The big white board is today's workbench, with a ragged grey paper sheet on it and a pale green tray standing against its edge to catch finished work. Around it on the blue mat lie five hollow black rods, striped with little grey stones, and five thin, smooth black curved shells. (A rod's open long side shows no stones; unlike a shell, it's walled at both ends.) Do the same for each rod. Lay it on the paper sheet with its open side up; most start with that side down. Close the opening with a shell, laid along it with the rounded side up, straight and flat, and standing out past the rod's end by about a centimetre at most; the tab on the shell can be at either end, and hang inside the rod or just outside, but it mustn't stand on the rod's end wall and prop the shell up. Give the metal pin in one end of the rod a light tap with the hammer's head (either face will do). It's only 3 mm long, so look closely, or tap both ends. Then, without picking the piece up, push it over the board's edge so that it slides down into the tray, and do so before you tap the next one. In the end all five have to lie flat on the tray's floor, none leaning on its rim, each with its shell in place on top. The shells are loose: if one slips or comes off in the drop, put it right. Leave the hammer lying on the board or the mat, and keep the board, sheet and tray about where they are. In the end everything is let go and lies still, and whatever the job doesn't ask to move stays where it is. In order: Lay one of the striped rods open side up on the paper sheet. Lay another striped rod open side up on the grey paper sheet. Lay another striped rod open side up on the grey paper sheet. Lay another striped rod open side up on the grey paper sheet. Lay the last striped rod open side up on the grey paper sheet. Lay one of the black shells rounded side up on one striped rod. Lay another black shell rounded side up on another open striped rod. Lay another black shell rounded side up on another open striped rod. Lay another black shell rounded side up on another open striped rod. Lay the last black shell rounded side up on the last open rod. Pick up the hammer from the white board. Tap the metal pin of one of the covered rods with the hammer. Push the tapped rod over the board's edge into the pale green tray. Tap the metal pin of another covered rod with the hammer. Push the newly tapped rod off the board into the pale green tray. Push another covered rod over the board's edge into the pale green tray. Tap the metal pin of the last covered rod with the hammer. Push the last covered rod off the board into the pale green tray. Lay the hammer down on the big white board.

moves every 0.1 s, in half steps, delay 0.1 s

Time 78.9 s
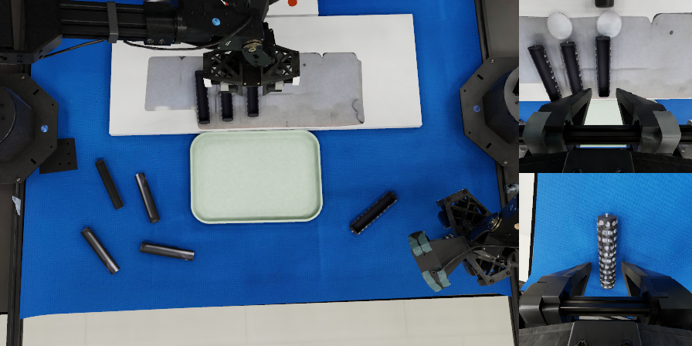C579 R587733262500600500459500591041 L498718326501600498600499501032

R506500504 L496506502
R506500504 L494506504
R506500504 L496504504
R506500504 L494506502
R506500504 L494504504
R506500504 L494506504
R506500504 L494506504
R506500504 L494506504
R506500504 L494506504
R506500502 L494506504
R506500504 L494504504
R506500504 L494506504
R506500504 L494506504
R506500504 L494506504
R506502504 L494506504
R506500504 L494506504
R504500504 L494504504
R506502504 L494504504
R506500504 L494504504
R506502504 L494506504
R506502504 L494504504
R504500504 L494504506
R504500504 L494506504
R506502504 L494504504
R506502504502498500468 L502498498502510492518
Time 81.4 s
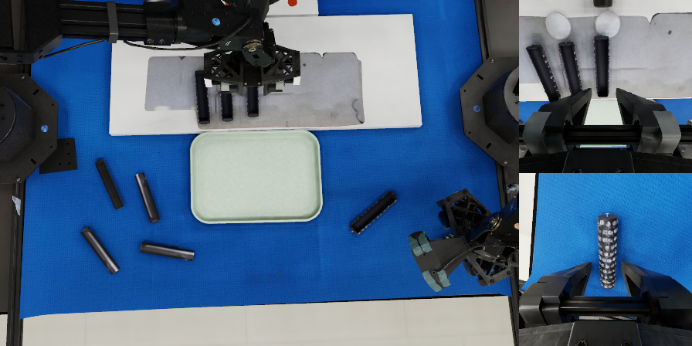C579 R588733262500600500459500591041 L498718326502600498600498501032

R504500504502498500468 L512492495505520480518
R506502504502498500481 L516488491505526472510
R506502504502498500491 L518488493507528470500
R506502504502498500491 L516492491509528470500
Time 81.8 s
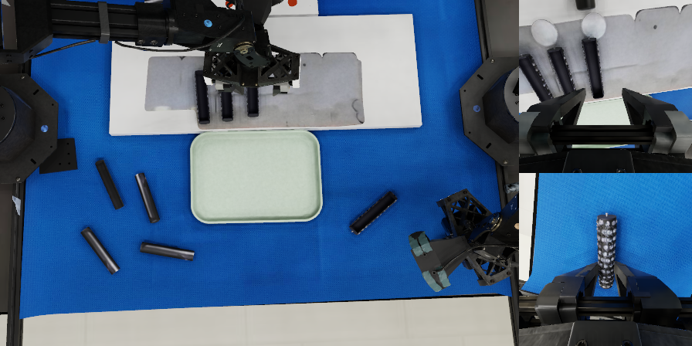C579 R588733262500600500459500591019 L500717326510599499599490492050

R506502504502498500492 L516492493511528471500
R506502504 L514490493511528471500
R506502504 L512490493513528471500
R498480498498498500490 L512486493513528471500
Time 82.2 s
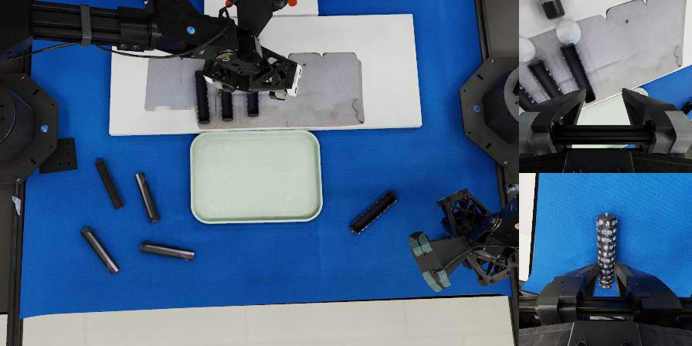C579 R587733262500600500459500591019 L504717326530595502592472473050

R490460492496500502490 L512486491515528471500
R475440487490502506490 L508486490515526473500
R459428482486504509490 L506484490515524475500
R457436484486506509490 L504486492511518479500
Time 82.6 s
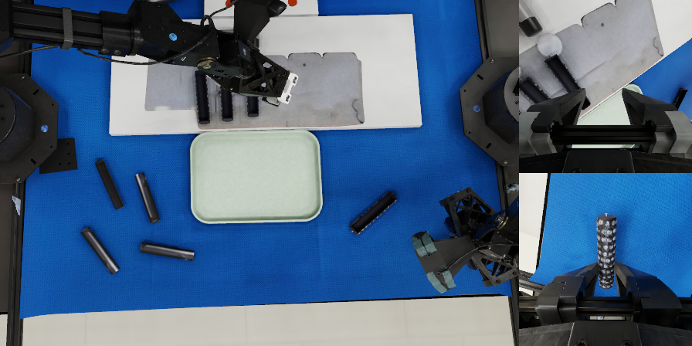C579 R586727262499600498458502591019 L507715325546589505581461456050

R447438485481506513490 L502486492511516481500
R439438483479506515490 L500488492513516481500
R431434485477508517490 L502486490513518481500
R427438486477510521490 L500486490515518481500
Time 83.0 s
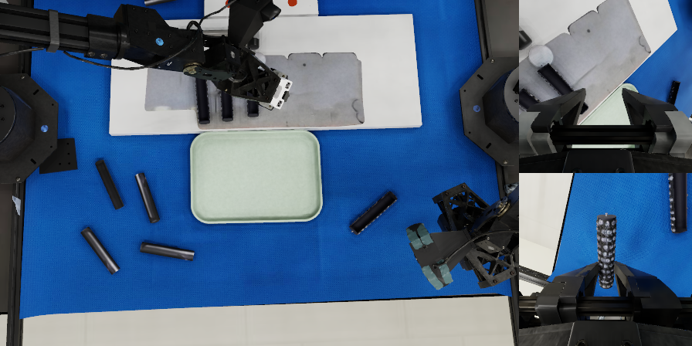C579 R578717260493599488460508592019 L507713324556582506571455445050

R420442490477510523490 L499484488515518479500
R424448492479508523490 L497484488515518479500
R418458502479510525490 L497484488515518479500
R414466508477510529490 L494482490517518477500
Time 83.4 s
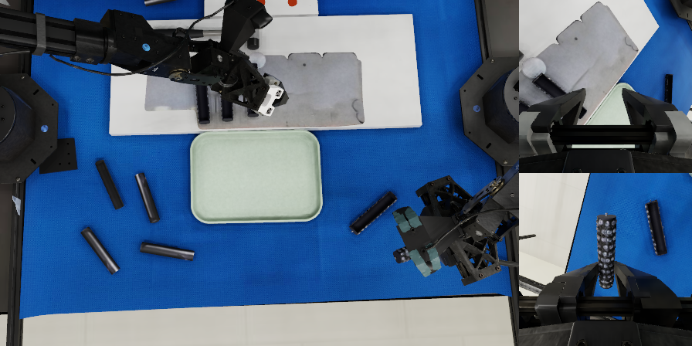C579 R567709259481595477464514592019 L508711323566574506559453434050

R430474509483508523490 L494486492513514483500
R431488517485510521490 L492482490515512481500
R425496520487510525490 L488480489517514477500
R431498519487510521490 L490482490515514481500
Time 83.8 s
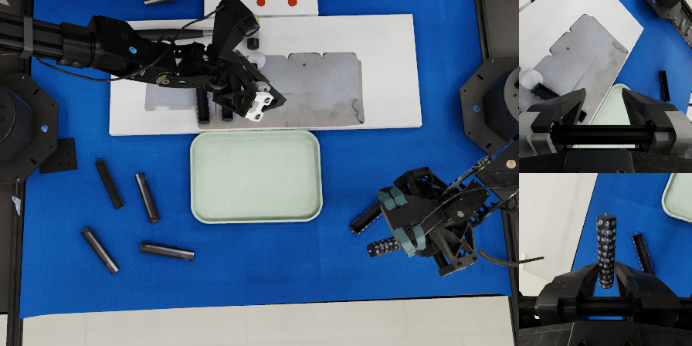C579 R555705260466589469466519592019 L507708323575565507547454425050

R429496525489510523490 L488480489517518479500
R424496530489510529490 L487478487523520477500
R437498529489510525490 L486482491519516481500
R436496535491510528490 L484480493519512481500
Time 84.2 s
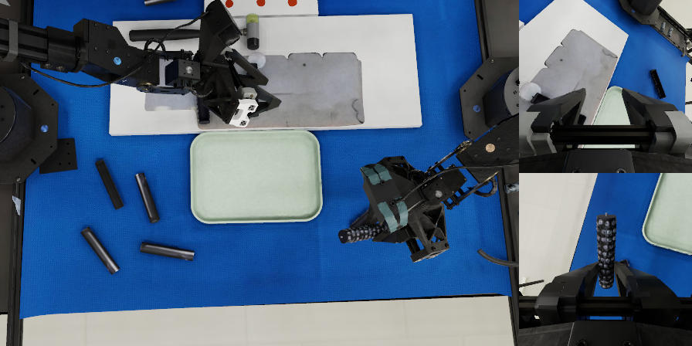C579 R544705264454582465468521592019 L506704321583556507536456418050

R432496541491510530490 L481478489521514479500
R444498537493510524490 L481482489517512481500
R444496545493512528490 L479480489519510481500
R441494551492514532490 L475476487523512477500
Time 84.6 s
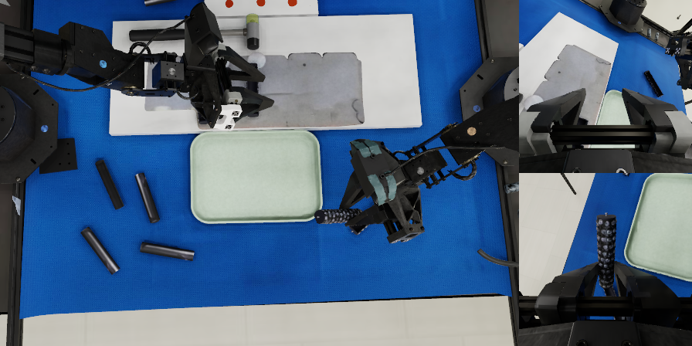C579 R533704270438570464469521593019 L504700320590543506524463410050

R450492546493512528490 L479478489519510481500
R451490552495512528490 L475476489519508479500
R451488560496512532490 L469474486523510477500
R462490550497510526490 L475480487517508481500
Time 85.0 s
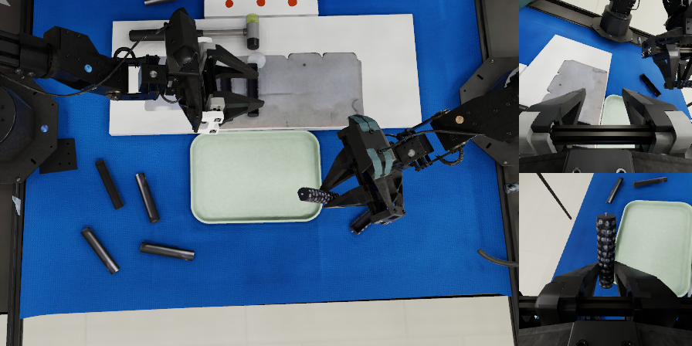C579 R525703278425557466472519594019 L500695319595531506514473405050

R465486556499512528490 L471478489519508481500
R465484564500514532490 L463474488525508477500
R464480576500516536490 L465466486529508473500
R468478581500518536490 L471464485529508471500
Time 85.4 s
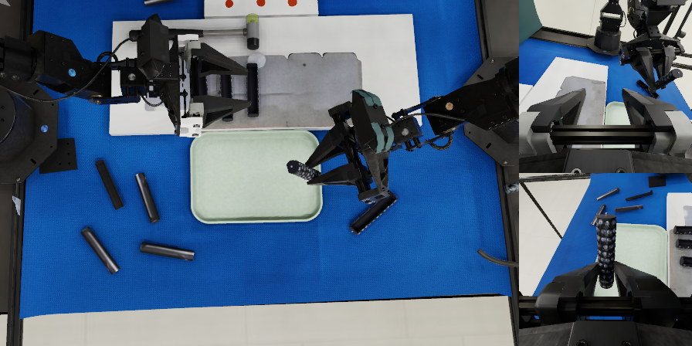C579 R519701288414543471475515596019 L495689318599516504507485401050

R476478577502518534490 L497472488523506477500
R482478573504516532490 L520478491517504481500
R487478569505516530490 L530490493511502488500
R491480570505516528490 L534492496506500492500
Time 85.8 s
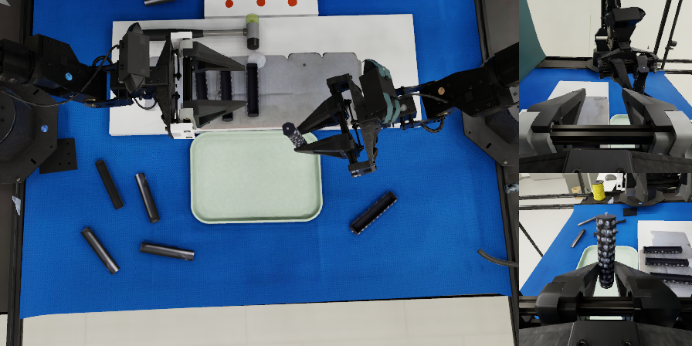C579 R515697300405525481482509598019 L495684316600502503503498400050

R483476561505516528490 L532498498
R477470557505514528490 L530502497
R472474551505514524490 L526504499
R466474548503514520490 L522502499
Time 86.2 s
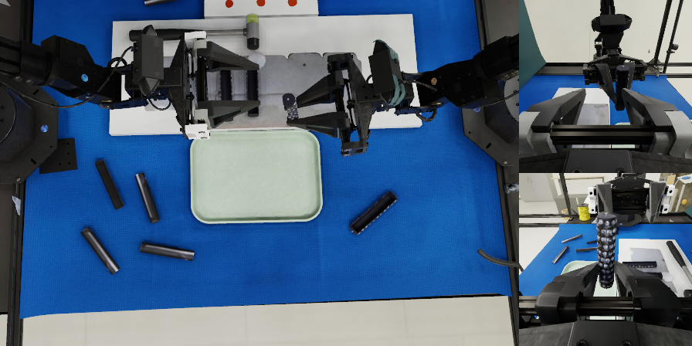C579 R512694310401510489489503599019 L500683316600500503503499400050

R462478538503510516490 L514504499
R460482530501508514490 L508502498
R463488524502506510490 L500502500
R465490516502504506490 L496504504
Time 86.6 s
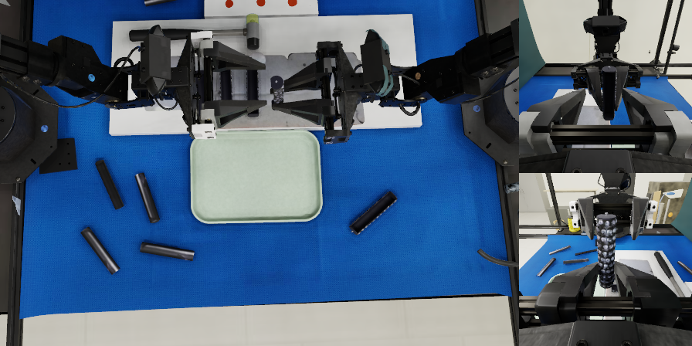C579 R506692315400503494494501600019 L502683316600500503503499400050

R475492513502504504490 L498502504
R478490509 L498502504
R480492509 L498502504
R480490507 L498502504
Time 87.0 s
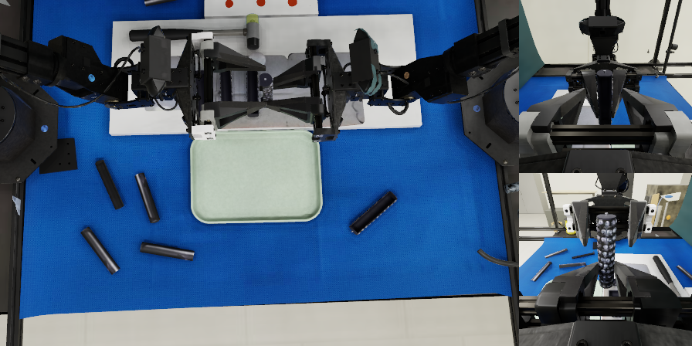C579 R503691316400502495495500600019 L502683316600500502502500400050

R482492503 L498502506
R482492503 L498502506
R486490501500500506490 L498502506
R490492502 L498502506
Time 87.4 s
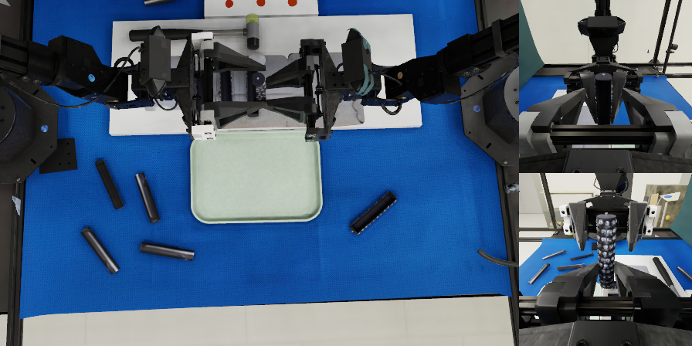C579 R500691316400502495495500600019 L502683316600500502502500400050

R494490502 L496502506
R496490504 L498502506
R498492506498502502490 L498502506
R498494508 L498502506
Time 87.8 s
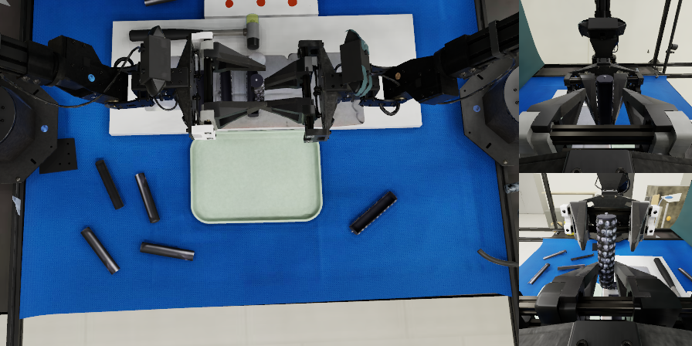C579 R499692316400502495495500600019 L502683316600500502502500400050

R498492506 L498504504
R498490506 L498502506
R498490506 L498504506
R498488506 L498502506
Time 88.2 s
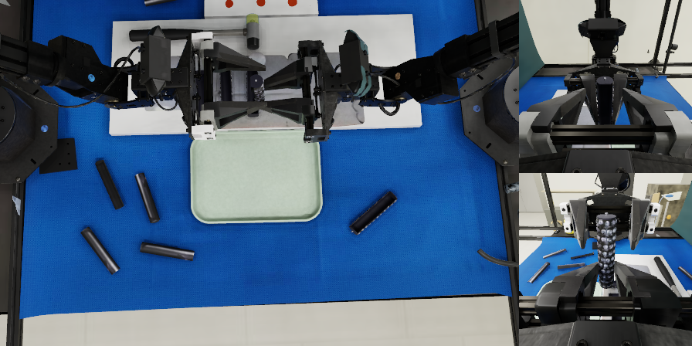C579 R499692316400503495495500600019 L502683316600500502502500400050

R498490506 L498502506
R498490506 L498502506
R498490506 L498502506
R498490506 L498502506
R498490506 L498502506
R498490504 L498502506
R498490504 L498502504
R498490504 L498502506
R498490504 L498502506
R498490504 L498502506
R498494504 L498502502
R500496502 L498504502
R500496502
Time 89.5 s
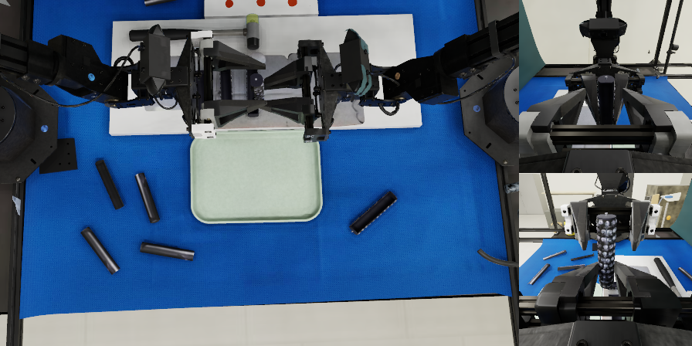C579 R499692316400502495495501600019 L502683316600499503503500400050

R500494502 L498504500
R500494502
R500496504 L498504502
R500494504 L498504502
R500494504 L498506500
R500494504 L498504500
R500496502 L498504500
R500494504 L496504496500498502460
R500494502 L496506492500498504460
R500494502 L496504490500500502473
R500494498 L498506492500500502492
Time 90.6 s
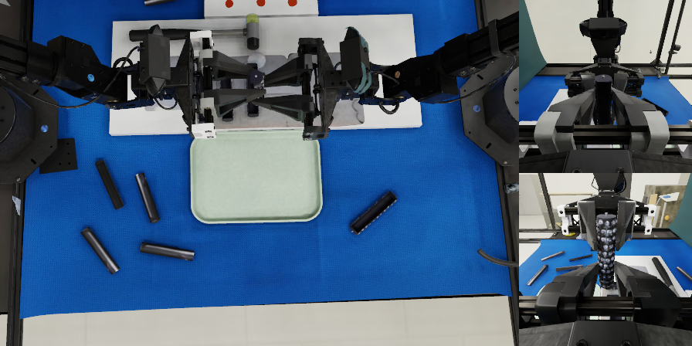C579 R499691317400502496496501600019 L502683317600500504504500400018

R500496498 L498506492500500502493
R500494498 L498504492500502502493
R500494500 L498502494
L500500496
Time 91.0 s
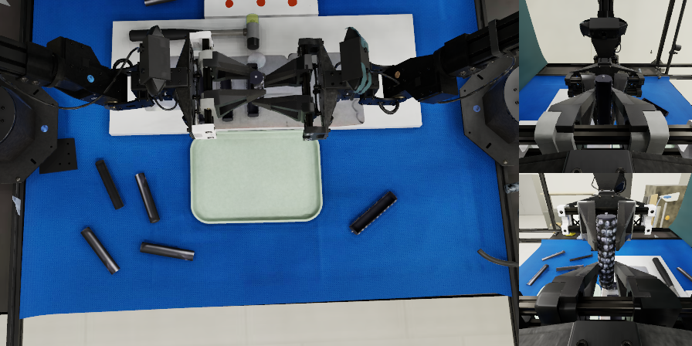C579 R499691317400502496496501600019 L502683316600500504504500400018

R500494500 L500502494
L500502494
L500500496
L500502494
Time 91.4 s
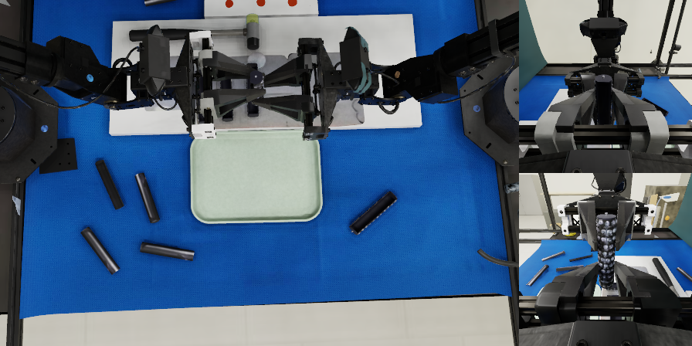C579 R499691317400501496496501600019 L502683316600500504504500400018

L500502494
L500502494
L500502494
L500504494
L500502494
L500504494
L500502494
R500498500502500502524 L500502494
R500498500502500500524 L500504494
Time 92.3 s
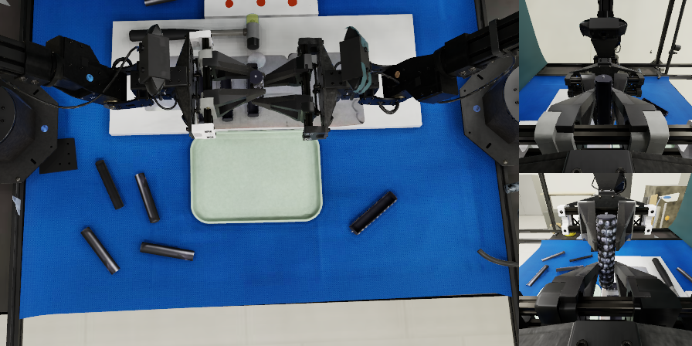C579 R499691317400501496496501600022 L502682316600500504504500400018

R500498500500500500517 L500502496
L500502496
R500506500 L500504494
R500506500 L500502494
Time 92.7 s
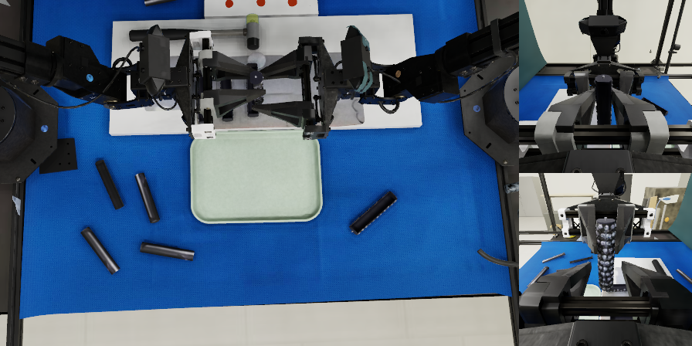C579 R499690317400500496496501600042 L502683316600500504504500400018

R500506500 L500502496
R500506500 L500502496
R500506498 L500504496
R522504499 L482506501496498504490
R542500500 L464508508494498506490
R563516491502496492500 L474514509485498511490
R573532480503492484500 L493520512481496517490
R567538477505492480500 L504522510481496517490
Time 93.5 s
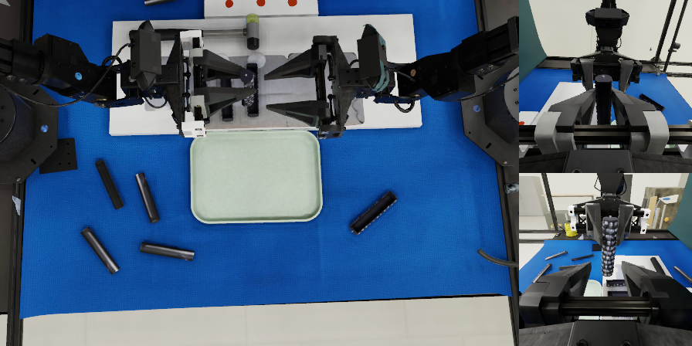C579 R506690316400502495495501600042 L498684317600505505505494400018

R540548466505492472500 L515534513479494523490
R514556455506490464500 L529540517475492527490
R503570446508486458500 L537546518470490531490
R495576444510484454500 L539544518470490531490
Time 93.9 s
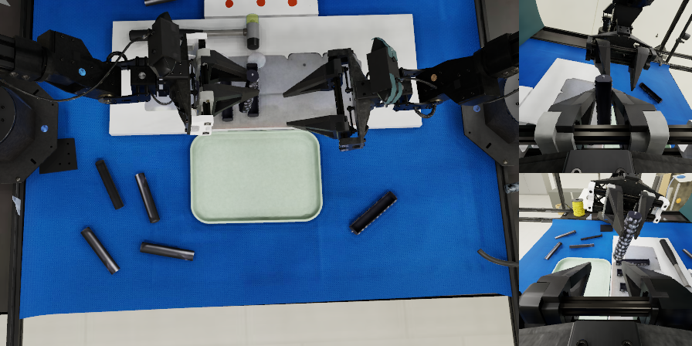C579 R512695311401514491491500600042 L500690319598519506510482402018

R496554464508490468500 L529526511481494519490
R498544460509490470500 L529524511483492519490
R498540452510488468500 L533528514479490523490
R505544442512484461500 L537536516475486527490
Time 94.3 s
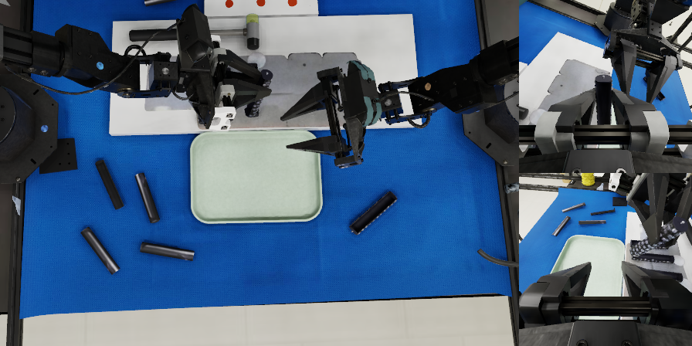C579 R512704303408537485483498598042 L505698321592537507520468407018

R511542440512482459500 L537536518475484529490
R519536443514482459500 L535534520473484529490
R523534445514482459500 L535530518473482529490
R531528447514484461500 L531528522479482529490
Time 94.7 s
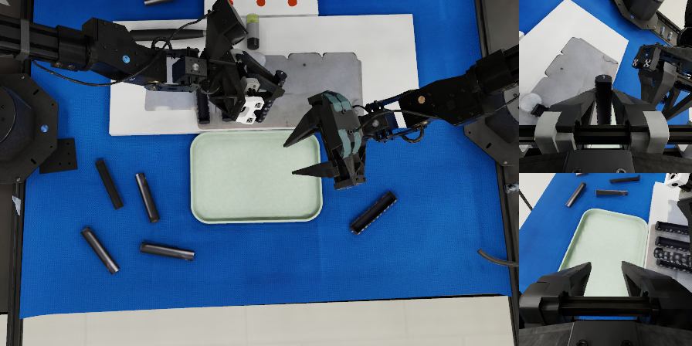C579 R514710293422559479472497596042 L510705324583555508537457418018

R534524450516482461500 L529528519481482529490
R540520452516482461500 L525526517479482527490
R546516452514484459500 L523524515475480527490
R554518457516484459500 L519520517475478525490
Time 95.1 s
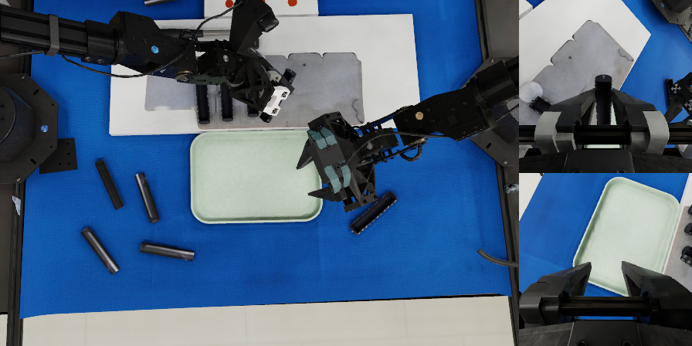C579 R519714286438575479463495593042 L513711326572569509552456427018

R558520461518482459500 L517518517479478525490
R562516465518482459500 L515516515481478525490
R564514469520482459500 L511516517483478527490
R563512473520482463500 L509512516483476527490
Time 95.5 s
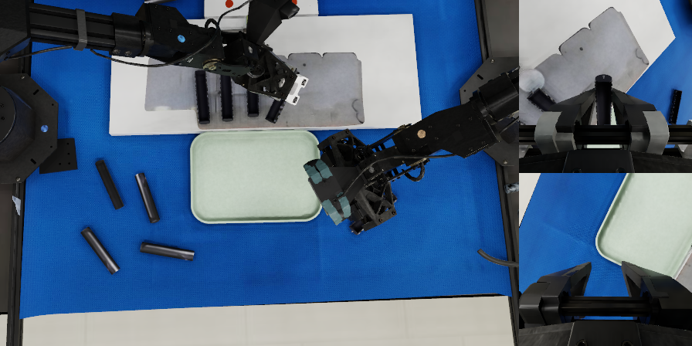C579 R529715279459590482454497589042 L515717328557582507569456442018

R561510475518482465500 L507510518485476525490
R555510483518484469500 L503508516485476525490
R553510485518484469500 L501508516487476525490
R551514486515484473500 L497508516487474527490
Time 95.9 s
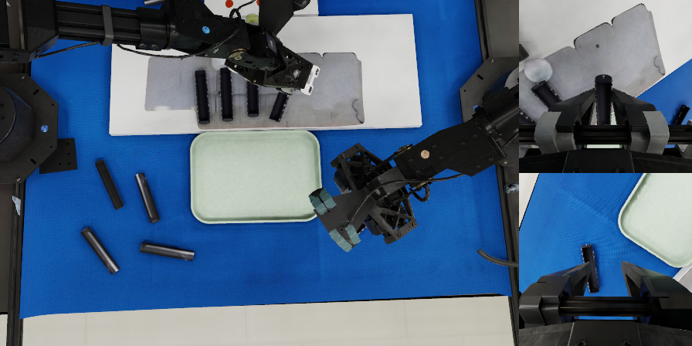C579 R541716275482598489444499583042 L515721331539592505586466461018

R547516488515486475500 L497506516489474527490
R538520492513488479500 L493502514491474528490
R534522494513490481500 L491504514491474528490
R528530497511492485500 L489504515491472528490
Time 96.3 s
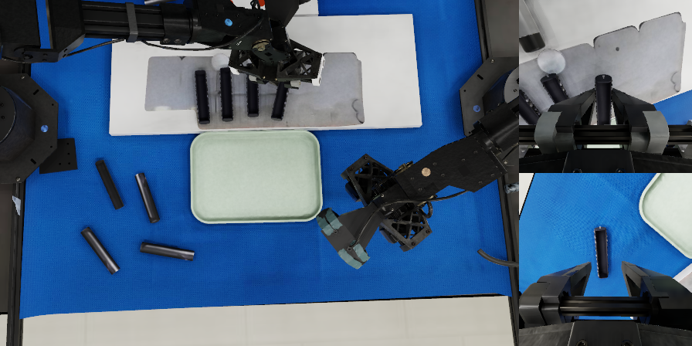C579 R547717273494600496439500579042 L513724332523597502595478477018

R526534501509494486500 L489504514493474526490
R518528503504496490500 L495496512495482516490
R516528503504496492500 L496498510497486514490
R514528503504496494500 L498500510497486512490
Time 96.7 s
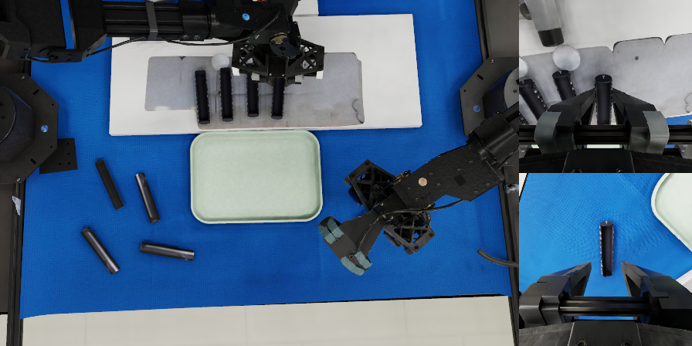C579 R550720273500600499437501577042 L510727334506600499600494493018

R514524505504498494500 L498500508500490508490
R512518503502498494500 L502496506500494504490
R512516503504498494500 L504500506
R506512504502498496500 L504498506
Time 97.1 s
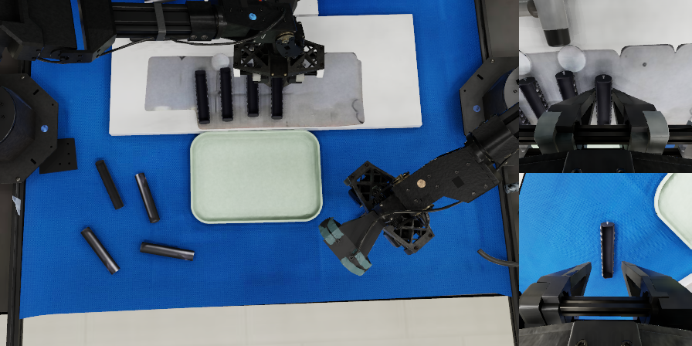C579 R551722273500600499436501577042 L509729334500600498600500498018

R502510504502500498500 L506492506
R502508504 L504494504502500500490
R504510504 L500498504
R506510506 L500498504
